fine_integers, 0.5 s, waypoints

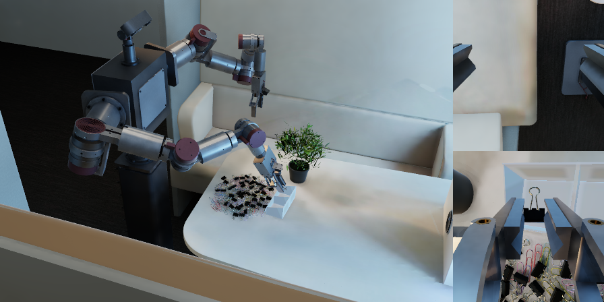R 548 11 72, 36 32 -88, 1 -94 -34, 17. L 311 463 109, -1 -1 -100, -2 -100 1, 82. Camera 858 -1477 1267, -28 78 -56, 94 34 0
54825,1083,7240,-27557,722,-5086,1723,31076,46318,10949,31325,-361,-216,8188

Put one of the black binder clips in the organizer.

54943,1593,6661,-27528,723,-5182,232,31152,46123,10876,31330,-371,-198,8188
